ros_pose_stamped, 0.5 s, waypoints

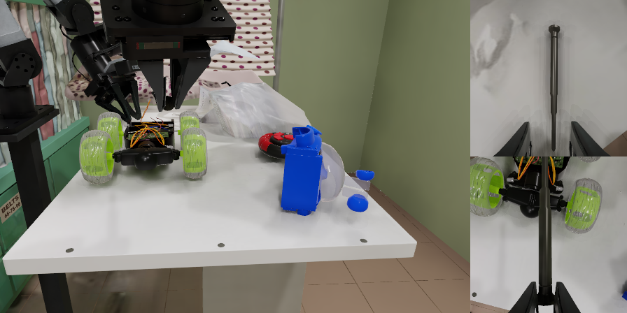R 313 -128 132, -7 44 -89, 97 23 4, 14. L 215 254 21, 53 -38 -76, -58 -81 0, 28. Camera 332 -467 195, 14 92 -36, 99 -14 3
right_pose: {position: {x: 0.3132, y: -0.1279, z: 0.1325}, orientation: {x: -0.600, y: -0.766, z: -0.156, w: 0.168}}
right_gripper: {position: 0.0141}
left_pose: {position: {x: 0.2151, y: 0.2541, z: 0.0215}, orientation: {x: 0.893, y: -0.285, z: 0.330, w: 0.107}}
left_gripper: {position: 0.0280}

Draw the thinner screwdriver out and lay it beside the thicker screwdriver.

right_pose: {position: {x: 0.3010, y: -0.0565, z: 0.1491}, orientation: {x: -0.561, y: -0.798, z: -0.149, w: 0.162}}
right_gripper: {position: 0.0000}
left_pose: {position: {x: 0.2132, y: 0.2547, z: 0.0573}, orientation: {x: 0.895, y: -0.285, z: 0.327, w: 0.107}}
left_gripper: {position: 0.0282}
